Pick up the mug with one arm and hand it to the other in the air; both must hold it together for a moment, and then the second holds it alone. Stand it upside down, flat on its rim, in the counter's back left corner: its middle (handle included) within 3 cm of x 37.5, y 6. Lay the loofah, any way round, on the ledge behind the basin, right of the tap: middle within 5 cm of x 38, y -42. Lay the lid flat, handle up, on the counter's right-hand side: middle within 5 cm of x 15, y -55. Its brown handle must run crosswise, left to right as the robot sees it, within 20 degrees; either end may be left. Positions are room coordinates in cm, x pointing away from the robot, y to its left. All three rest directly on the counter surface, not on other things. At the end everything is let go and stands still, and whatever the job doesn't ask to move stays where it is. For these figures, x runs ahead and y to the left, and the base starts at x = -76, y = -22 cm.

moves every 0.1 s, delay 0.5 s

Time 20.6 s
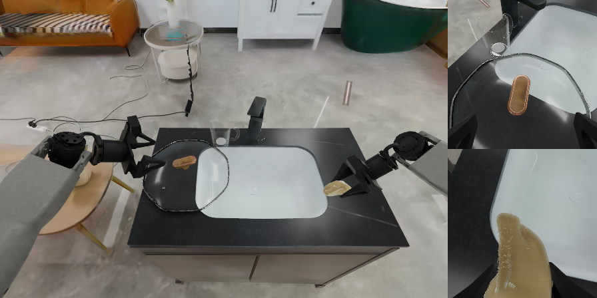C551 R581651339435575488482500598048e652599243 L450625351574555539547500412089e381618228 E500550

R489497523501506501490
R490499530500509501490
R490500539500512500490
R489497525500507501490
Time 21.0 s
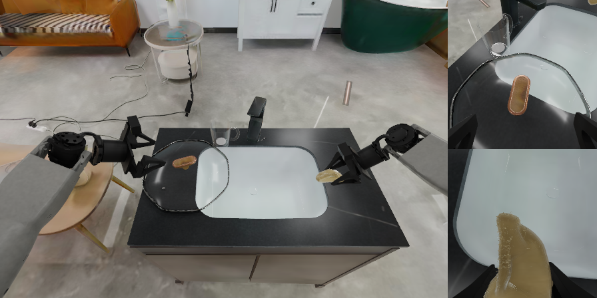C551 R580651349435575495493501600048e648602248 L450625351574555539547500412089e381618228 E500550

R488496524500506501490
R489498530500509500490
R490499539500512500490
R488496525501506501490
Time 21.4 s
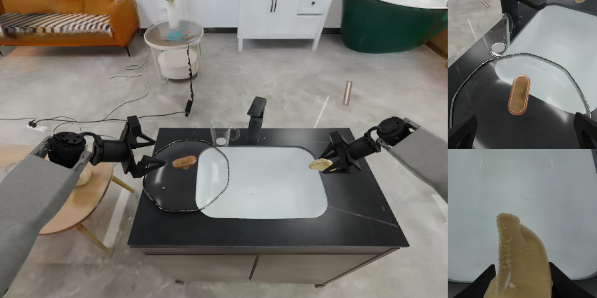C551 R577651360434575503505500600048e643605254 L450625351574555539547500412089e381618228 E500550

R487496524501506501490
R489499530500509501490
R491501538500512500490
R488496525500506501490
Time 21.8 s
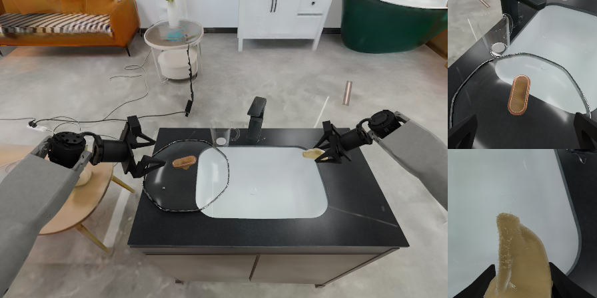C551 R575651371435575512518500598048e637607260 L450625351574555539547500412089e381618228 E500550

R486495524500506501490
R489497531500509501490
R490499538500512500490
R489497523500506501490
